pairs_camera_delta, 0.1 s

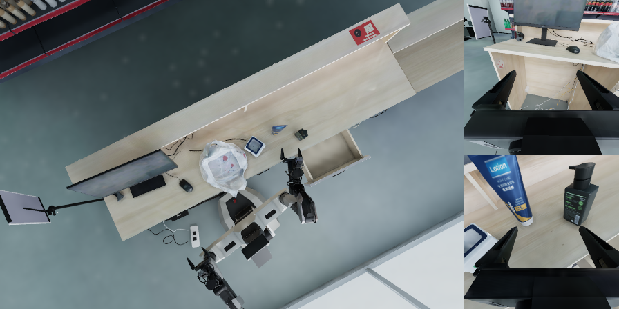R 371 -25 1465, -3 -95 31, 98 4 20, 105. L -223 622 1437, -61 -80 1, 80 -61 -1, 106. Camera 1548, 0 -9 -100

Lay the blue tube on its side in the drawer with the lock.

R: position x=-27 y=-16 z=+0 rotation rx=+0.5 ry=+3.8 rz=-1.6 grip=+1
